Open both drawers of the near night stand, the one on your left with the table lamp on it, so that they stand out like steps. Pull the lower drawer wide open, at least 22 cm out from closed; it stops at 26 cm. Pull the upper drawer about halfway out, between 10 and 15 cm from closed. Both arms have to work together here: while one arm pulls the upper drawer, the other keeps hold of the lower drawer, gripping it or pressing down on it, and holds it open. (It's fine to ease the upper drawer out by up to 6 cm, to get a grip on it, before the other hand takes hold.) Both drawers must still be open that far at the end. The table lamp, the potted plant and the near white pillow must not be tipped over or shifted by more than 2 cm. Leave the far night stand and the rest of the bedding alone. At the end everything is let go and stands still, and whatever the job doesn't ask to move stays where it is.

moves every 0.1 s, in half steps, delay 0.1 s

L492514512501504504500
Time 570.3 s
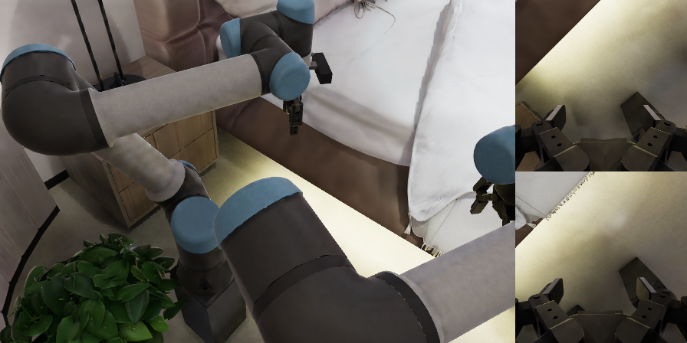C547 R619660362495600499514500401085 L526656442502600500512500401085

L483530522504508509500
L467560543505516517500
L455578556507520523500
L444598571507526529500
L439604575508528531500
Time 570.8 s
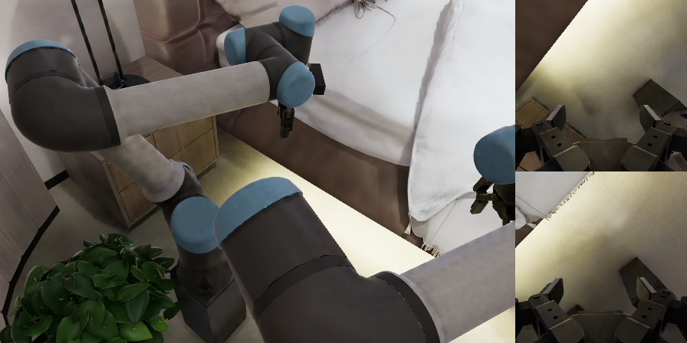C547 R619660362495600499514500401085 L520667450492600504502505400085

L436610579509530533500
L436608577509528533500
L436608577509528533500
L437608576508528531500
L436608579508530531500
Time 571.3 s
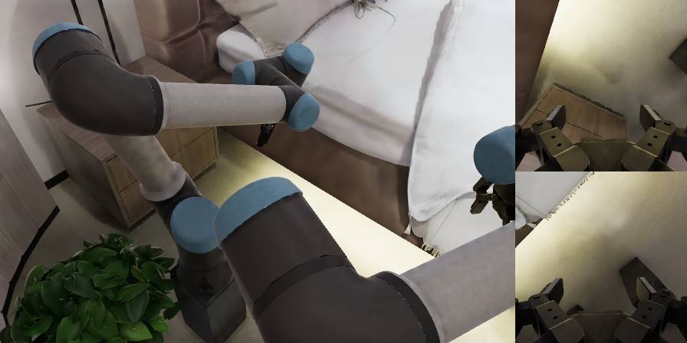C547 R619660362495600499514500401085 L507690469470594516477509403085

L436608577509530533500
L436608577509528533500
L435608575509528533500
L435606575509528533500
L435606575507528534500
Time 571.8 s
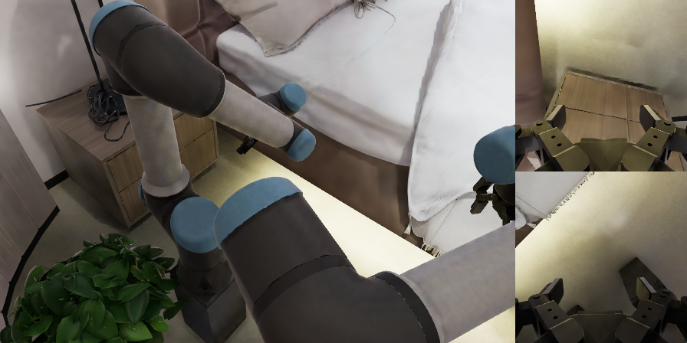C547 R619660362495600499514500401085 L493714487453582532453508412085

L432602574508524531500
L431598572506522528500
L427590567507516523500
L426586563506512521500
L424576560507506517500
